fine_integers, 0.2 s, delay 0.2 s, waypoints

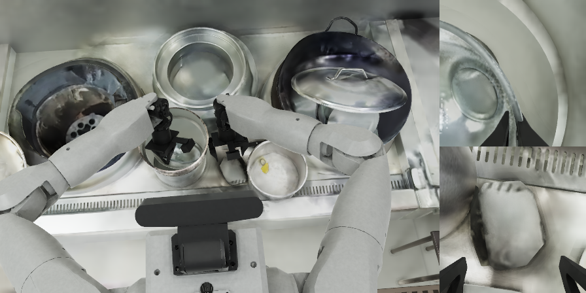R 508 -82 63, -41 -6 -91, -13 99 -1, 87. L 473 126 150, -46 -3 -89, -80 44 40, 6. Camera 12 -23 1336, 39 -2 -92, -8 -100 -1
50837,-8238,6256,1805,-27113,505,8723,47285,12617,14959,14360,-22943,-3173,646

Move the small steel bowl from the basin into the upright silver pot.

50835,-8238,6253,1795,-27113,362,8818,47395,12388,14145,14361,-22814,-3222,0
